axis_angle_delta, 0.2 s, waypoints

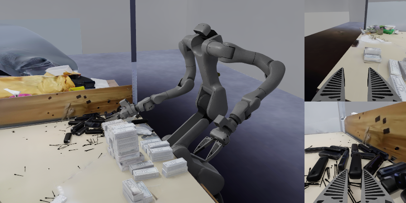R 596 -305 46, 83 -38 -41, -42 -91 -1, 37. L 315 610 193, 83 25 -50, 29 -96 0, 68. Camera 960 1689 921, -32 -88 -34, -94 34 0

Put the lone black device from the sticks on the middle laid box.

right position: -1.0 1.3 3.6; rotation: -0.44 -0.07 0.89 1.1; gripper: 3.1
left rotation: 0.54 0.52 0.66 0.1; gripper: 7.0
